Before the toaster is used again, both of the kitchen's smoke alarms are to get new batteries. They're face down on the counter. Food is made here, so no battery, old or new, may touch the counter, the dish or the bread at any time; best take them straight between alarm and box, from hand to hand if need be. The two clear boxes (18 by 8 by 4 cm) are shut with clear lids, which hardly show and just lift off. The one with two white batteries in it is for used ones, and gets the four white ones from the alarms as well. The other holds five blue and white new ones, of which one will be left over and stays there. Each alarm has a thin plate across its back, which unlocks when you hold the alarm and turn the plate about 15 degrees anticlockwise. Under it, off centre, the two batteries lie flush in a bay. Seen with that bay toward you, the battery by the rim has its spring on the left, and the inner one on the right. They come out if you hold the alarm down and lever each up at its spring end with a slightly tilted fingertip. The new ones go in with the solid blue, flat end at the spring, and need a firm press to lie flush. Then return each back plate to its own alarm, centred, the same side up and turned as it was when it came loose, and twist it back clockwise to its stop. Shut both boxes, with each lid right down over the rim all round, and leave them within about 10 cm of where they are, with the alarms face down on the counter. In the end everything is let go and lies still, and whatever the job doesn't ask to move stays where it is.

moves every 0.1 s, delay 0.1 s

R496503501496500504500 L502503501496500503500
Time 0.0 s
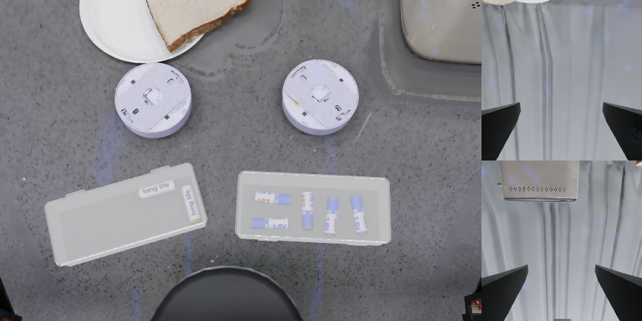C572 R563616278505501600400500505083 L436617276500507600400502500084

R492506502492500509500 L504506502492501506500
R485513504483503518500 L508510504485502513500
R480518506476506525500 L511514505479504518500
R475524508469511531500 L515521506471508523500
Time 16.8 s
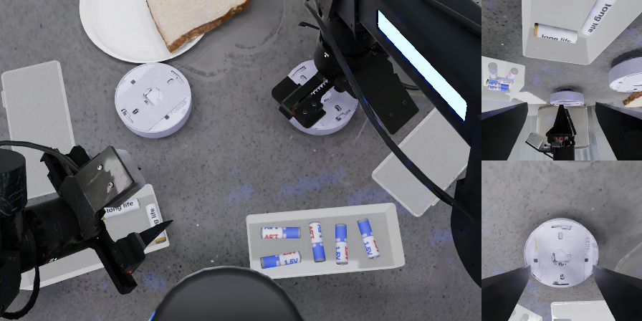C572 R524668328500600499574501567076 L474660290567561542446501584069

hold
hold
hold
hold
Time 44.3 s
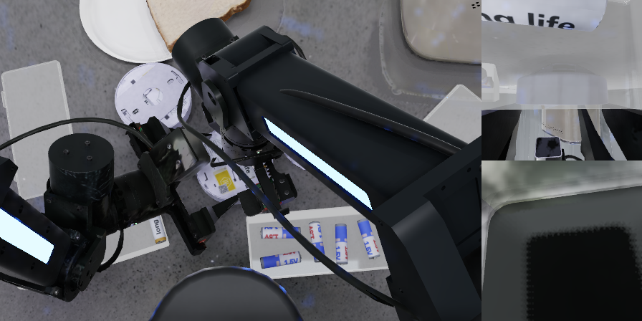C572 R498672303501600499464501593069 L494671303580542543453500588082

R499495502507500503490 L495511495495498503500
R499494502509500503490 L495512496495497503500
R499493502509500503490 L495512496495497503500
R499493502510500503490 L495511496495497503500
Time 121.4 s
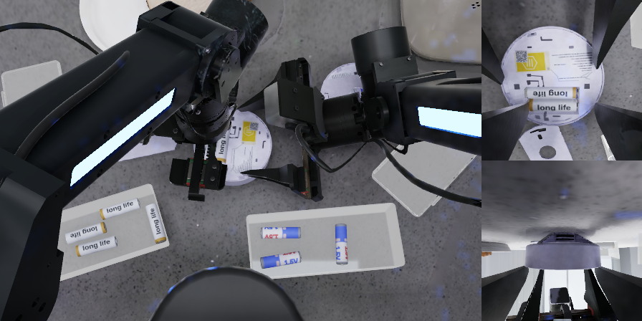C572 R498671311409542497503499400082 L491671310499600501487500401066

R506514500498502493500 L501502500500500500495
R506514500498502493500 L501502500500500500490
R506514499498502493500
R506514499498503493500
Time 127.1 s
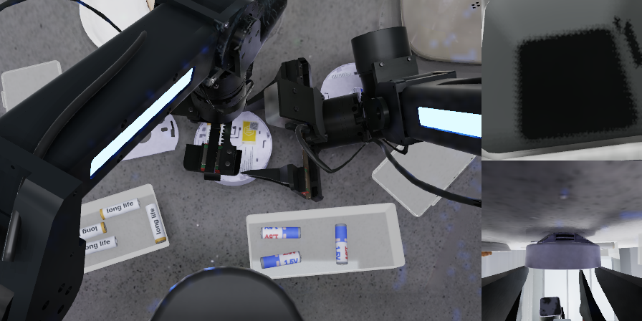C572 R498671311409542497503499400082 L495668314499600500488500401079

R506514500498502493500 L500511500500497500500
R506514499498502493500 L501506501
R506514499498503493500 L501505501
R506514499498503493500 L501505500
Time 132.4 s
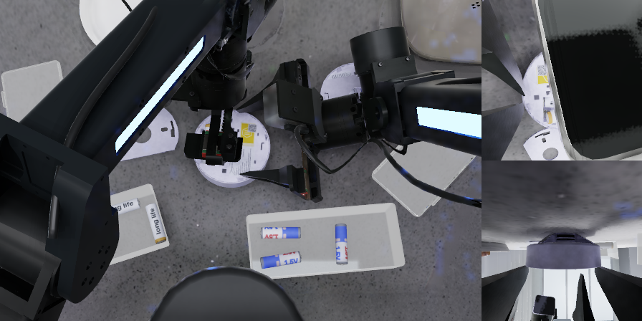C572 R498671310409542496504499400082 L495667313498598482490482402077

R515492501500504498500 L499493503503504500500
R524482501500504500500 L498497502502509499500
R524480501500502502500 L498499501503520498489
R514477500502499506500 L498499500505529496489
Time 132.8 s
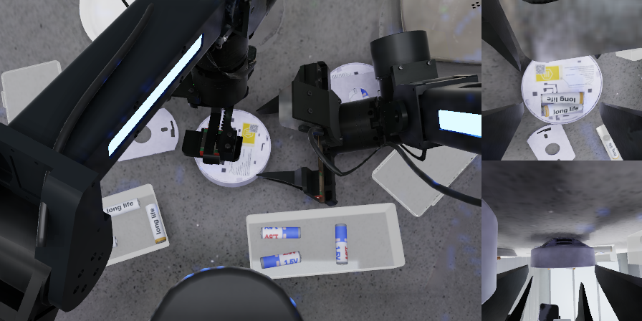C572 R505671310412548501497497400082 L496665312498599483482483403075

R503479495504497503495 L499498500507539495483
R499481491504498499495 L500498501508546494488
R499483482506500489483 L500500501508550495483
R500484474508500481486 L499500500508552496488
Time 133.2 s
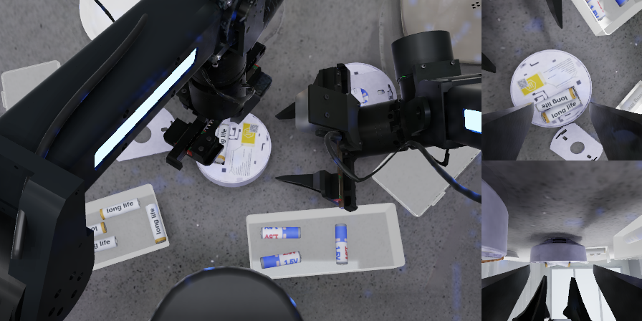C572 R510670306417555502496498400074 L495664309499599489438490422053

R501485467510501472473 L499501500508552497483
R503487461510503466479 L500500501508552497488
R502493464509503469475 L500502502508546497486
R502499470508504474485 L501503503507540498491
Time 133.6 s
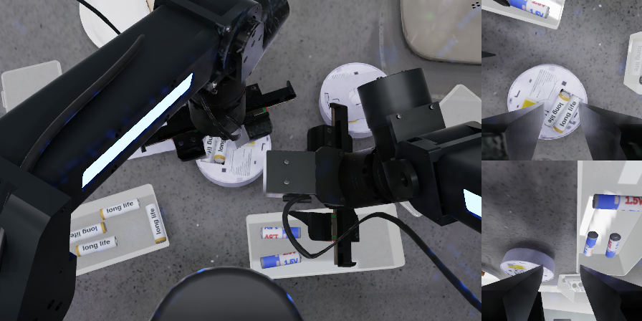C572 R513668294444583510497510401045 L494664305499600494406497467034

R499502480505503484488 L501504505506528499493
R495501489504502492495 L501503506505520499500
R492497497 L501501507505510499500
R488493501501500505500 L501499507504505499500
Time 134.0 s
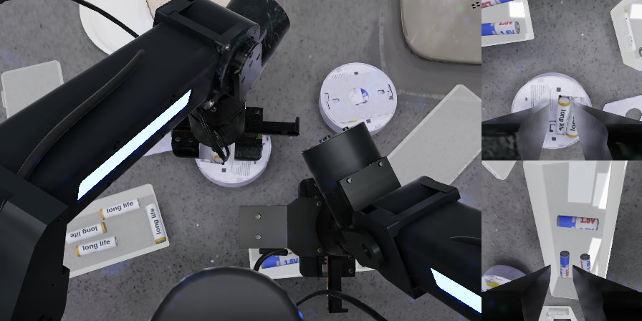C572 R518671284476595518499518402026 L493666303500600497400500506023

R486490503501499508500 L501499507503502499500
R485490503501498508500 L501499506503501500500
R486490502501498508500 L501499506503500500500
R486491502500498508500 L501499506503500499500
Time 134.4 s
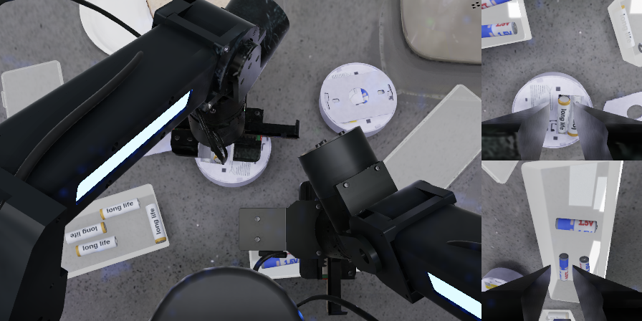C572 R518671284478596519499519402026 L493666303500600499400500510023

R488493501500498507500 L501499505
R492496500500499505500 L500500503
R496497500
R498499500
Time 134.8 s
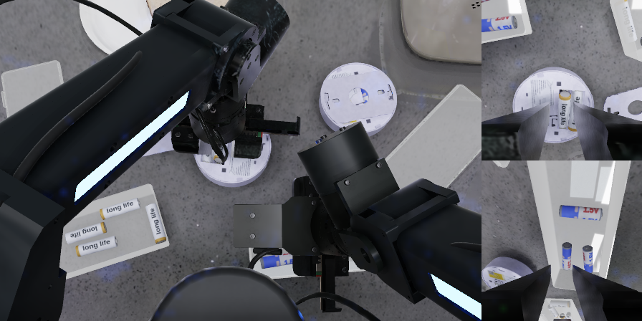C572 R515670284472594519499520402026 L493666305501600501400501510023

hold
hold
hold
R500509500 L500504500500501500500
R500518500 L500508499500503500500
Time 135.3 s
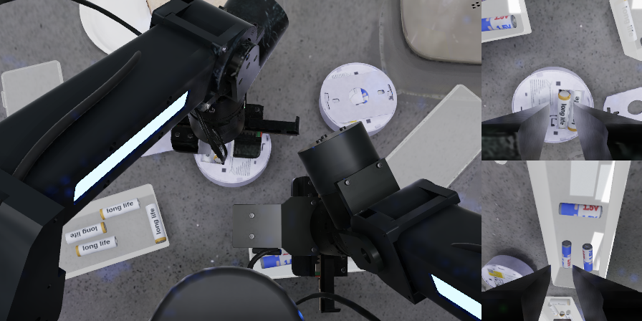C572 R515670284471594519499520402026 L493666305501600501400501510023

R500520499499499499500 L499510499500503501500
R500516500 L499511499500503501500
R500511501 L499511499500503501500
R500509501 L500511499499503500500
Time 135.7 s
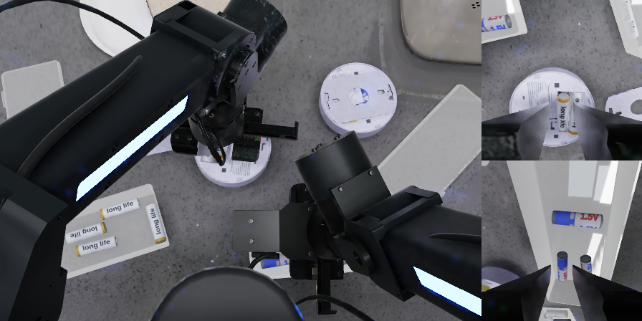C572 R515676284471594518499518402026 L493668305501600502401501513023

R500508500 L500508499
R500508500 L500505499
R500507500 L500504498499500500477
R501506500 L500504498499500500477
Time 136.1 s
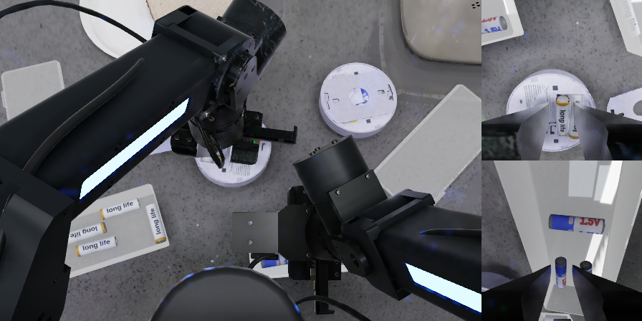C572 R515679284471594518499519402026 L493670305501600502401501515018

R501503500 L501504498499500500489
L501504498499500500489
R501501500501499500474 L500499498499500500489
R501501500501499500474 L500495498
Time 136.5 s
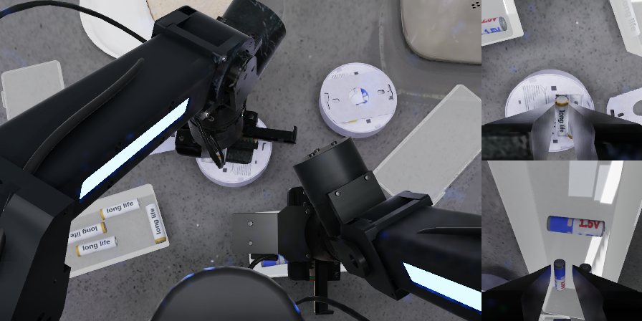C572 R515680284471594518499519402020 L493670305501600502401501515013

R501501500500499500488 L500488499
R501501500500500500488 L500480499
R501501499500500500488 L501475500
L501474500
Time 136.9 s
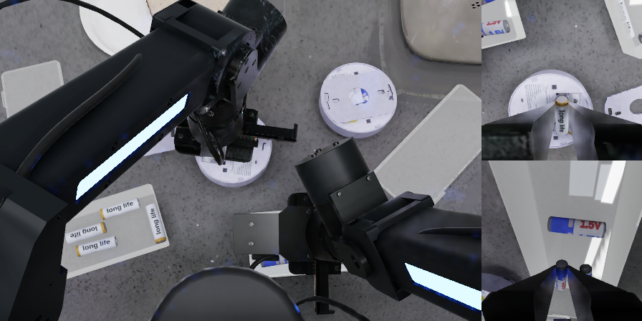C572 R515680284470594519499519402013 L493666305501600501401501515013

L500483499
L500491499
L501495500
L501495500
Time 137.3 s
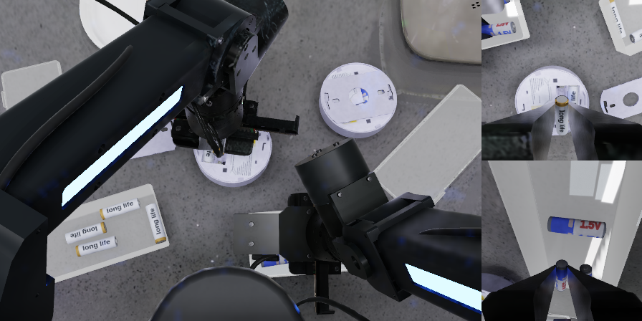C572 R515680284470594519499519402013 L492662305501600501401501515013

L501495500
L501496500
L501496500
L501497501
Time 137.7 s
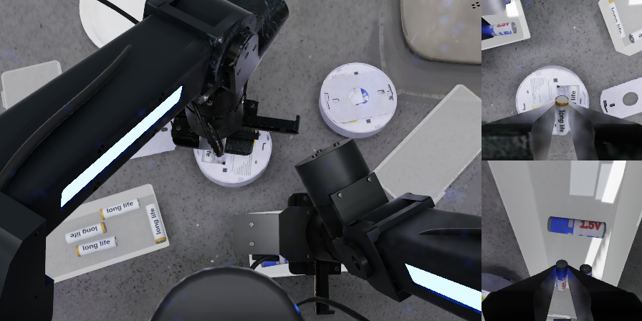C572 R515680284470594519499520402013 L493661305501600501401501516013

hold
hold
hold
R500495500 L500498500
R500489500 L500496500
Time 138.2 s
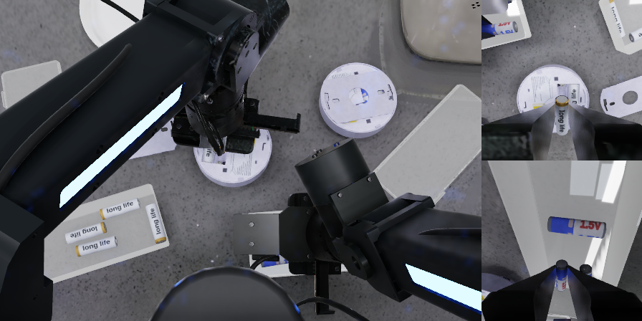C572 R515680284470594519499519402013 L493661305501600501401501515013

R500476500 L496497497500495500490
R498465503 L491499494500489500490
R497469503 L482501489500477501490
R498478501 L474502487500468502490
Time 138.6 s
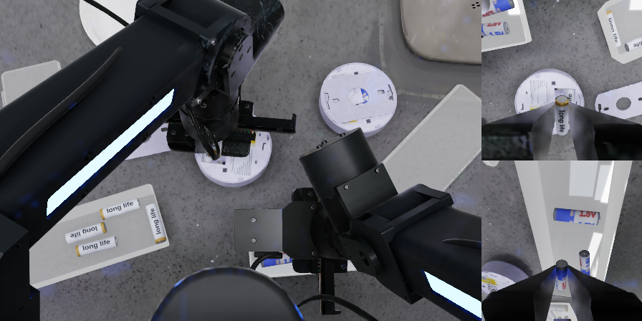C572 R515671284471594519499519402013 L491659302500600500400500506013

R496482503497505500490 L466501483500457502490
R492481507496510501490 L461502480501450503490
R487479512492523501490 L458501479502447504490
R484478515488532501490 L458502479502446504490
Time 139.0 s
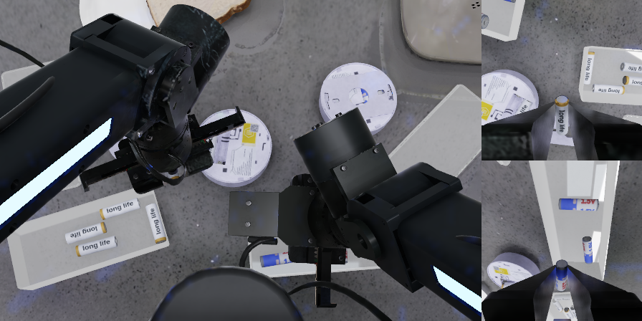C572 R514665285473595517491515402013 L479659294497600499411497454013

R480485519484543500490 L457502479503445504490
R479493519482550499490 L457502478503445504490
R478497519482554498490 L457501477504446505490
R478497520484556497490 L457502477504446505490
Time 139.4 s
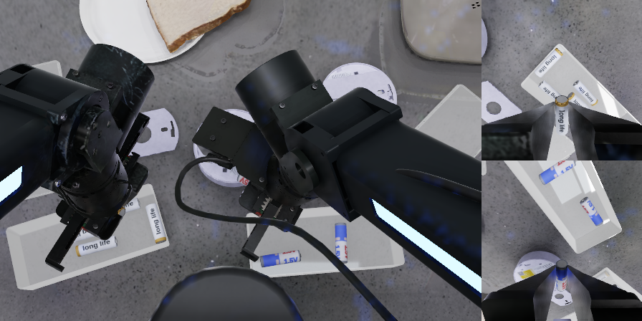C572 R505660292482598510442498418013 L464659286494600498461496408013

R479498520486557495490 L461507480503452505490
R479498520487557494490 L465511482503458505490
R482501518490551493490 L475514487502470504490
R485503515492546493490 L483514492502480503490
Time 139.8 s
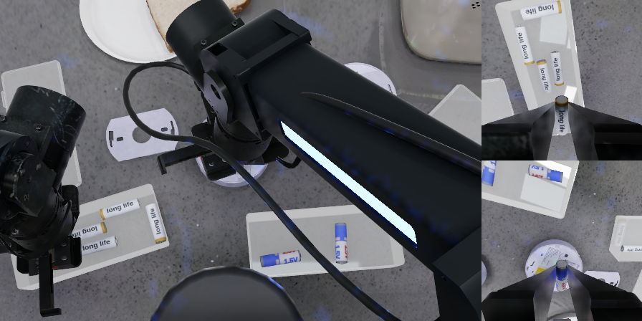C572 R495660301492600502404493474013 L451662279491600496518498402013

R490504510494534493490 L490509497501490502490
R494503506496524495490 L494504499500496502490
R499501503499512496490 L496502499
R500499502500505498490 L496502498
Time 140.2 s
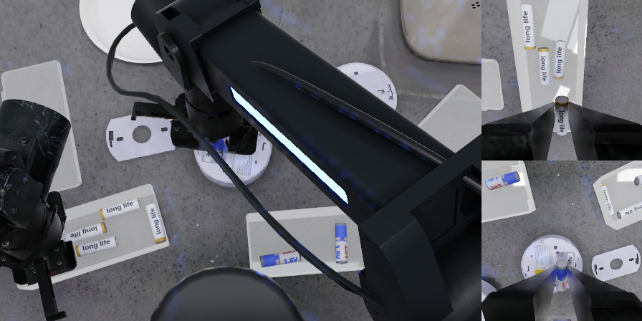C572 R491662305499600495401499513013 L448664279491600497530500405013

R500499502 L496502498
R500499502 L496502498
L497501498
L498501498
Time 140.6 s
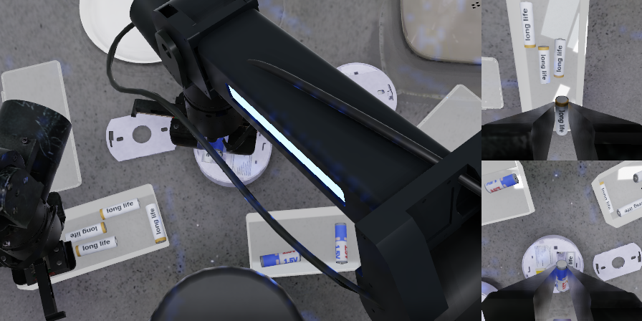C572 R491662305499600495401500515013 L448665279490599497530500405013

L499501498
hold
hold
hold
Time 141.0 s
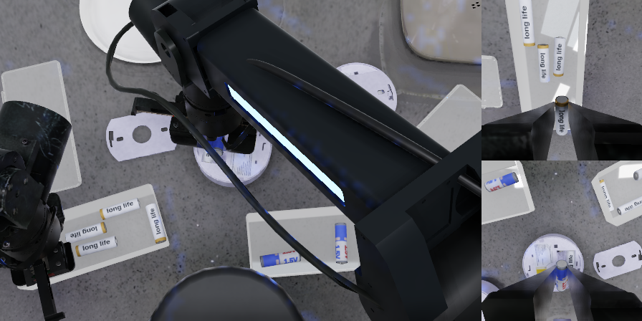C572 R491662305500600496401500516013 L447665278489599497530500405013

R500506500 L499510500
R500512500 L499520500
R500516500 L500523501
R500515501501499500490 L501520503
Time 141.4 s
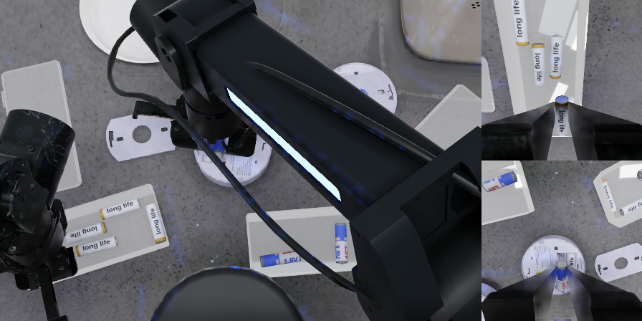C572 R491665305500600495401501516013 L447670277489599495531499405013

R500511502 L500516503
R500509502 L500513503
R500507502 L500507503
R500506502 L501503502
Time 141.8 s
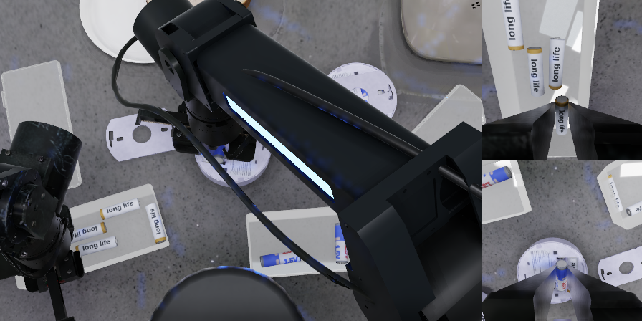C572 R491669305500600496401501516013 L447676278489599496531499405013

R501504504 L501501501501500500514
R501502506 L501500501501500500510
R502500506500499500504 L501500501500500500506
R502500504
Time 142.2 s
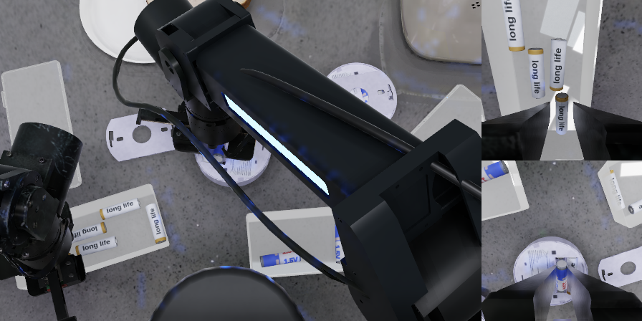C572 R491670306500600496401501516013 L447676278489599496531500405022

R502501502 L501490500
R502502501 L500480500
R501502501500500500514 L500473500
R501501501500500500509 L500473499
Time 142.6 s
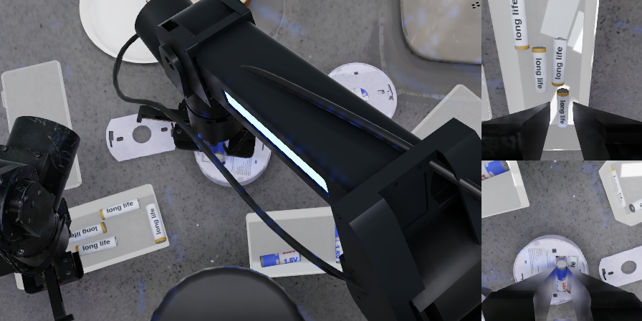C572 R491670307501600496401501515015 L447672278489599497531500405022

R501501502 L500483498
R501501502 L500493498
L500498499
hold
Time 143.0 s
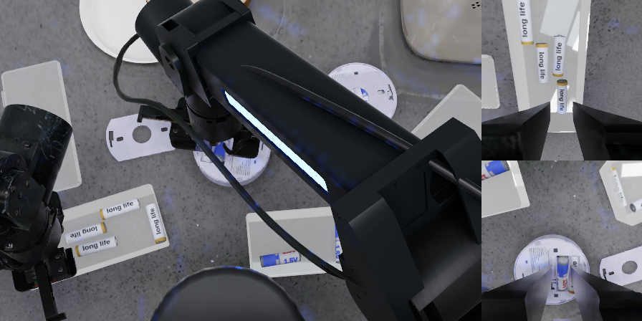C572 R491670307501600496401502515022 L447667278489599496531500405022

R500494500
R500488500
R500484500
R500481499
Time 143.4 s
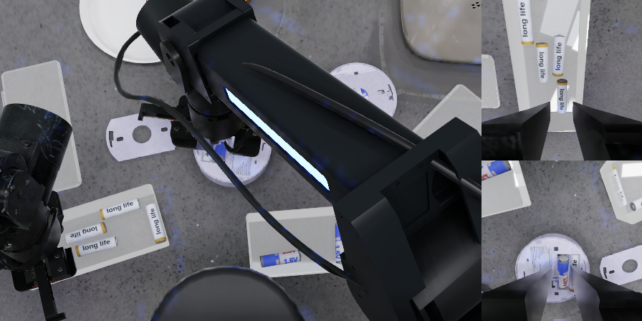C572 R491669307501600496401502515022 L447666278489599496531500405022

R505486496 L504498503500506500500
R509492493500499500500 L509495507500511499500
R520496487500497500500 L517494514499522498500
R528497482500496501500 L523496519497531498500
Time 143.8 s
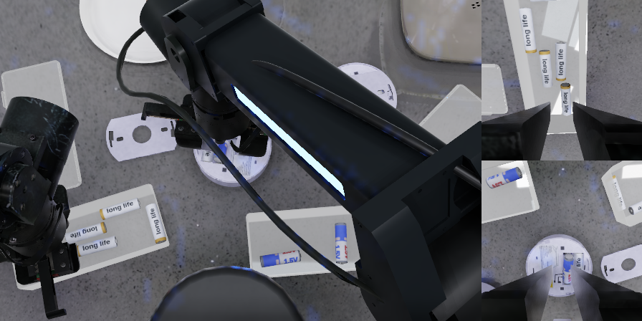C572 R494666304502600495401502514022 L449665280489599498522500402022

R538496477499495501500 L532499524496542497500
R544497473499494502500 L536501527496549497500
R547498470499493502500 L539501529496553497500
R546499470500493502500 L538501530496554497500
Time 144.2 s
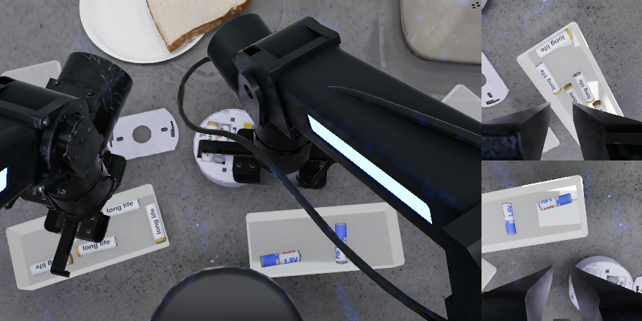C572 R511665294502600492400503509022 L462663290492600500470498405022

R538503475500494502500 L538502530497555497500
R531506479500495502500 L538502529497555497500
R518508488500496502500 L538503529498554498500
R510507493501497502500 L538503529498554498500
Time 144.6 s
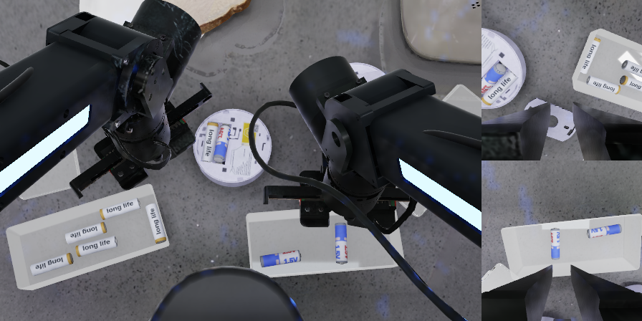C572 R526668284502599490400503503022 L477663302496600502416498445022

R502503498501498502500 L533505525498548498500
L529506521499543498500
R498497501 L520508514499531499500
R498497501 L515509510499522499500
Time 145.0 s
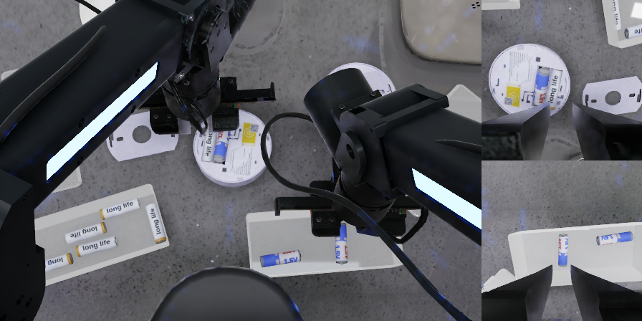C572 R528669282502600490400502501022 L488664312500600502400500500022

R498497501 L507508504499512499500
R498498501 L503506501499505499500
R499499500 L502504500
L502504500
